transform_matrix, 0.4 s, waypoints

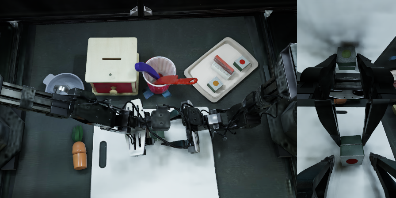R -7 -54 29, -5 93 -36, 100 5 -1, 56. L -10 -17 35, 1 -51 -86, 100 2 0, 36. Camera -215 -2 866, 35 -1 -94, -4 -100 0
right matrix: -0.008 0.998 -0.054 -0.007 0.356 0.054 0.933 -0.054 0.935 -0.012 -0.356 0.029; gripper: 0.056
left matrix: -0.019 1.000 0.011 -0.010 0.860 0.022 -0.510 -0.017 -0.510 0.000 -0.860 0.035; gripper: 0.036

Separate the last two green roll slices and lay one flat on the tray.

right matrix: -0.012 0.998 -0.058 -0.010 0.350 0.058 0.935 -0.052 0.937 -0.009 -0.350 0.029
left matrix: -0.018 1.000 0.010 -0.010 0.859 0.021 -0.511 -0.017 -0.511 -0.001 -0.860 0.035; gripper: 0.025
